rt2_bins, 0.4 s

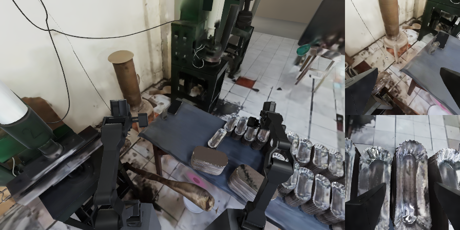R 479 -459 142, 40 -43 -81, -51 -84 20, 66. L 347 308 333, 79 15 -60, 18 -98 -1, 86. Camera -128 68 871, 69 4 -72, 6 -100 -1

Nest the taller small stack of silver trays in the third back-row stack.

0 117 171 171 156 131 132 19 128 128 128 128 128 128 0
